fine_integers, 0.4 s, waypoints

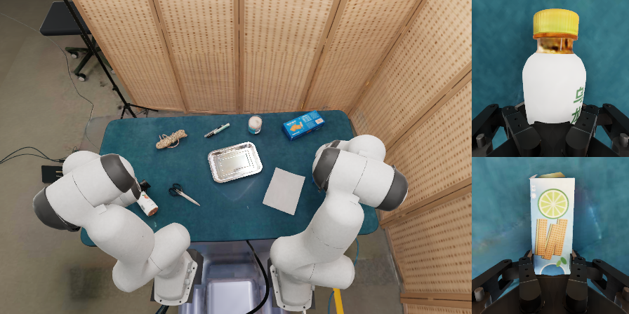R 425 -492 35, -1 0 -100, -100 8 1, 44. L 303 472 18, 0 0 -100, 75 -67 0, 39. Camera -87 -29 1203, 46 3 -88, 4 -100 -1
42532,-49150,3479,21276,-23099,-100,4379,30314,47199,1818,-28668,-12841,34,3850

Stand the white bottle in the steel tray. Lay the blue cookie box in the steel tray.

42579,-48827,5636,21271,-23077,-106,381,30327,47225,4187,-28663,-12843,15,0
